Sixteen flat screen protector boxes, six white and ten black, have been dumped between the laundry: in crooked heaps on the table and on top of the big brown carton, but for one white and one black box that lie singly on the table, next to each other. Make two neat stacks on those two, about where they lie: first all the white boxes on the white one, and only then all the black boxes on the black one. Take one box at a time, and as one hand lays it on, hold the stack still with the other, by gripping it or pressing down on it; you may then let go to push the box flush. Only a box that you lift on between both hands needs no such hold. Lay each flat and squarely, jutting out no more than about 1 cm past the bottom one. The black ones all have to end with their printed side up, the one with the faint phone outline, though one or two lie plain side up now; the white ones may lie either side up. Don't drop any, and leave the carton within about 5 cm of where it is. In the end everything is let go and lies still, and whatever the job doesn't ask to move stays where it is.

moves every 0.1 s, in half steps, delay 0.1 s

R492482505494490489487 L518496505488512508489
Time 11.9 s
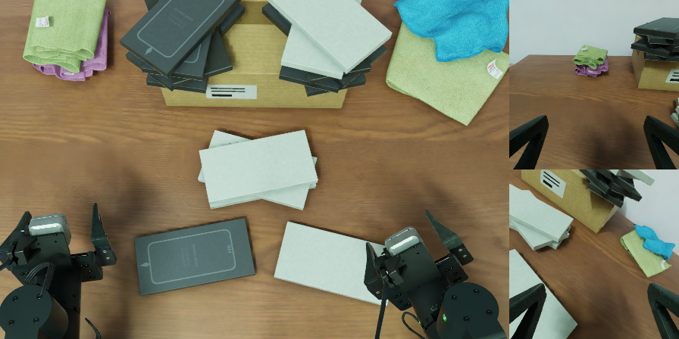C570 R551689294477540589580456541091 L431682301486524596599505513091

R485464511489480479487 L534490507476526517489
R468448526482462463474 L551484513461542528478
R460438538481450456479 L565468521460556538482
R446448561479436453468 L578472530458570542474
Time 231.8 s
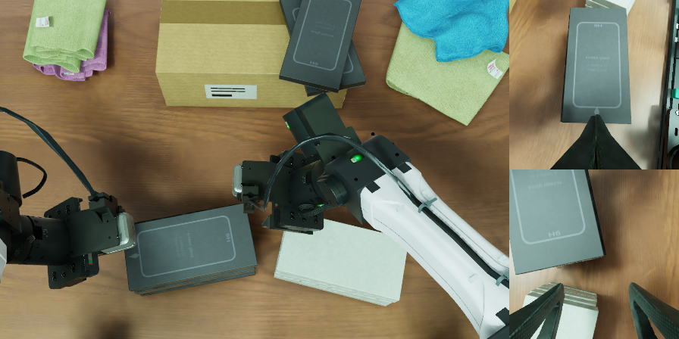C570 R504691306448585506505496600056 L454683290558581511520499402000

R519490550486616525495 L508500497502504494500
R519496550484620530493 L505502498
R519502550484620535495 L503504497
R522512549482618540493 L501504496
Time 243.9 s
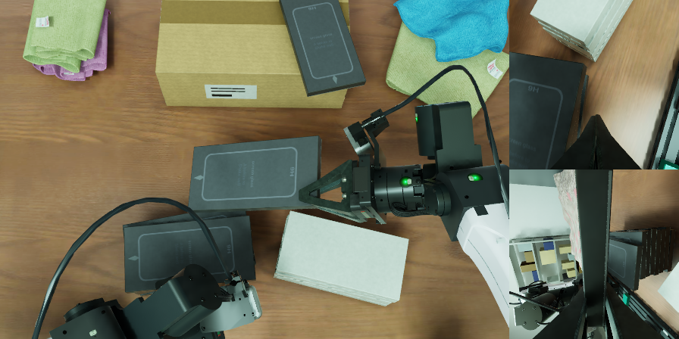C570 R517669302407537508537593503012 L488697273544585530528519406000

L498502510
L498498510
L498496510
L501496509
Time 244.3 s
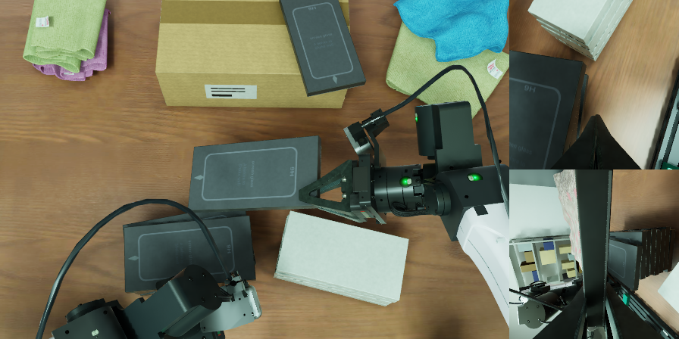C570 R517669302407537508537593504012 L488698273544585530528519406000

L499496508
L499496508
L498498506
hold
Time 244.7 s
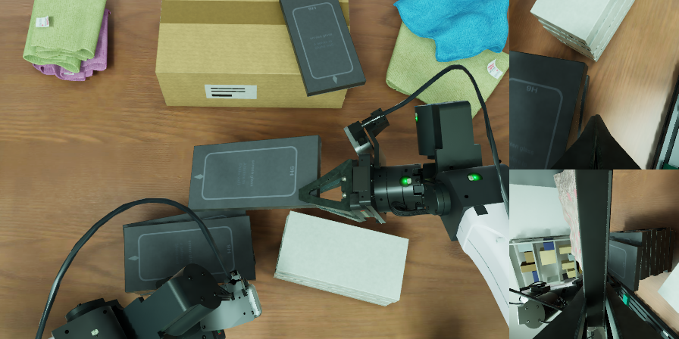C570 R516669302407536508537593503012 L488698274544584531529519406000

hold
hold
hold
hold
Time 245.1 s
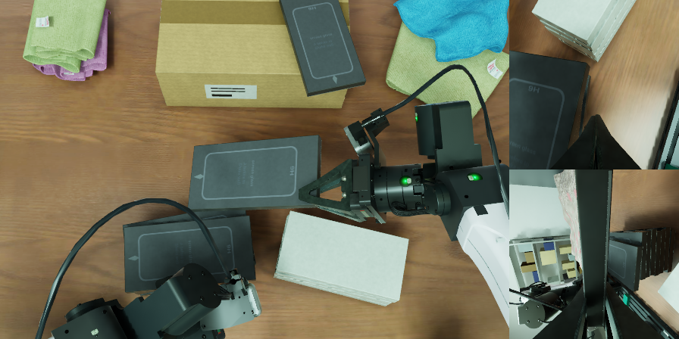C570 R516669302407536508537593503012 L488698274544584531529520406000

hold
hold
hold
hold
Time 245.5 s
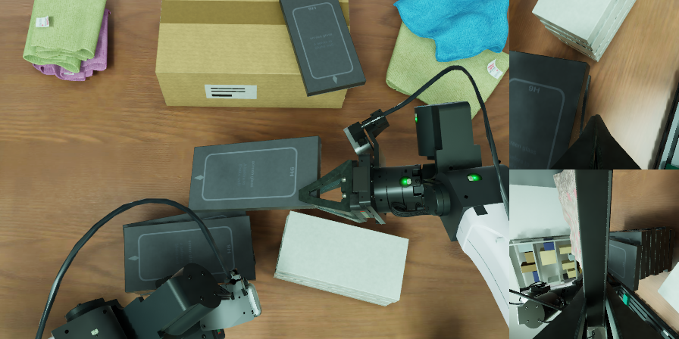C570 R517670302407537508537593503012 L488698274544584532529520406000

hold
L510492506503500499500
L518482514504502495500
L519482516504502495500
L518480515502504494500
L516480519502504494500
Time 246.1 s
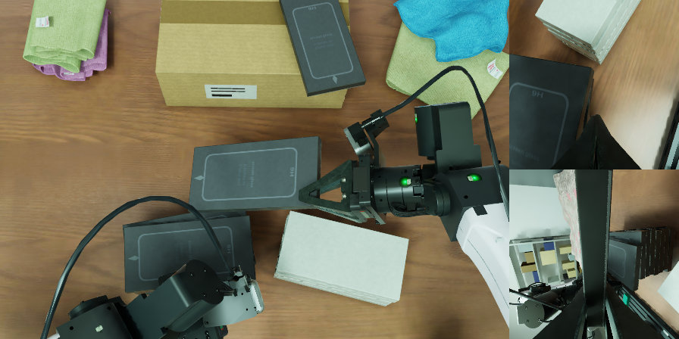C570 R517670302407537508537593503012 L489698276543584533529521407000

L515478523502506494500
L515476523502506494500
L517472524503506493500
L517472517503506493500
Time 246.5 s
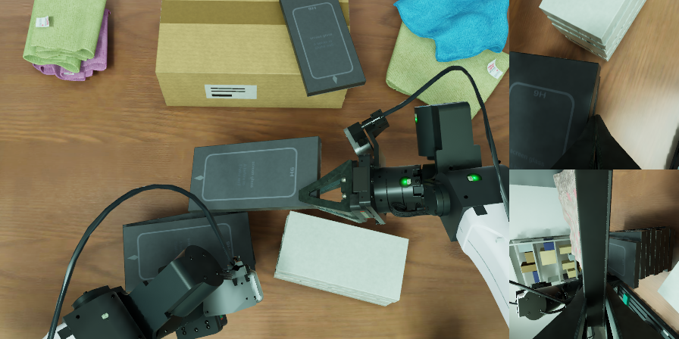C570 R517670302407537508537593503012 L488700279541585533529522407000

L516476513500504494500
L513480511500502494500
L513480511500502494500
L511482511
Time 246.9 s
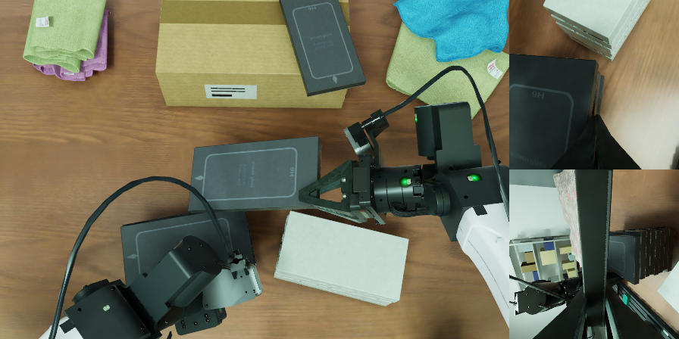C570 R517670302407537508537593503012 L487700281541586532529521407000

L510486508500502496500
L511486504
L512484502
L514482503500502494500
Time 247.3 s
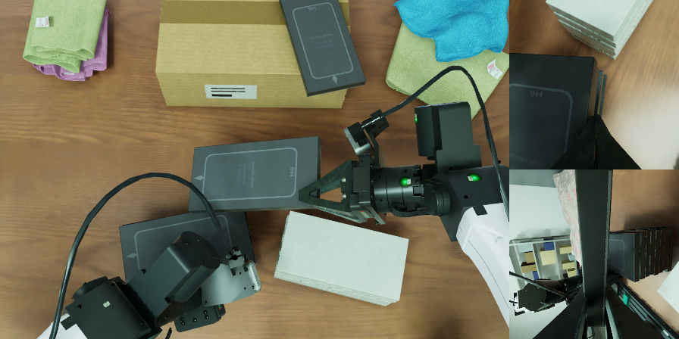C570 R517670302407537508537593503012 L487701282540586532529521407000

L514482503500502494500
L514482503500504494500
L514482503500504494500
L514482503500502494500
L510486502
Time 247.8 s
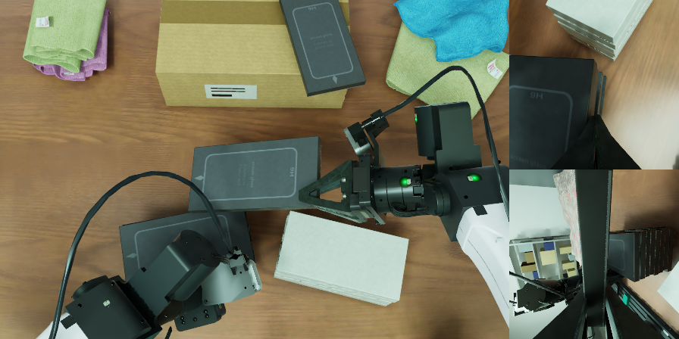C570 R517670302407537508537593503012 L488700282541585532529521407000

L506492500
L503496499
hold
hold
